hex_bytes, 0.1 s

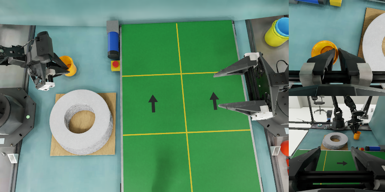R 173 496 158, -99 12 -6, -7 -2 100, 67. L -277 698 295, 56 81 13, 22 1 -98, 5. Camera 769, -1 96 28, 100 1 0

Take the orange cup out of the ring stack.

800800800800800800000800800800800800800FFF
